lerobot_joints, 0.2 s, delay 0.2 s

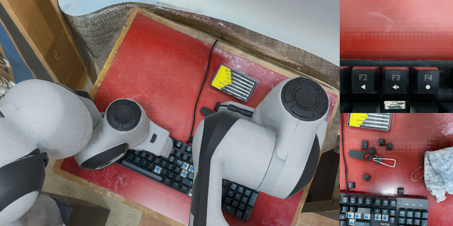R joints 0 -38 0 -158 1 121 45, 332 -232 303, -1 2 -100, -3 -100 -2, 78. L joints -28 10 -3 -165 8 176 11, 283 42 51, 1 -1 -100, -9 -100 1, 14. Camera 117 -108 1166, 23 8 -97, 31 -95 0
{"right_j1.pos": -0.4, "right_j2.pos": -37.5, "right_j3.pos": -0.5, "right_j4.pos": -158.5, "right_j5.pos": 1.1, "right_j6.pos": 120.8, "right_j7.pos": 45.0, "right_grip.pos": 100, "left_j1.pos": -28.1, "left_j2.pos": 10.5, "left_j3.pos": -2.7, "left_j4.pos": -165.4, "left_j5.pos": 7.9, "left_j6.pos": 176.5, "left_j7.pos": 10.9, "left_grip.pos": 18}

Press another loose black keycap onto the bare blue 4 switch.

{"right_j1.pos": -0.4, "right_j2.pos": -37.5, "right_j3.pos": -0.5, "right_j4.pos": -158.5, "right_j5.pos": 1.1, "right_j6.pos": 120.8, "right_j7.pos": 45.0, "right_grip.pos": 100, "left_j1.pos": -28.0, "left_j2.pos": 11.4, "left_j3.pos": -2.7, "left_j4.pos": -164.7, "left_j5.pos": 8.5, "left_j6.pos": 176.2, "left_j7.pos": 10.6, "left_grip.pos": 14}
